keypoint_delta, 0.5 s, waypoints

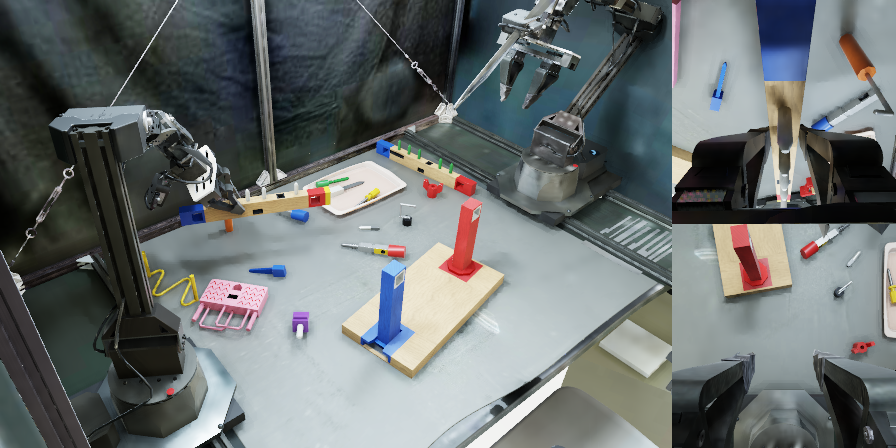R 336 453 989, -35 90 -27, -62 0 78, 40. L -190 640 910, 47 87 18, -25 -6 97, 20. Camera 755, 0 60 80, 100 0 0

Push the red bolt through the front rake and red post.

R500500500498500504503500497 L552431508509503468476510509
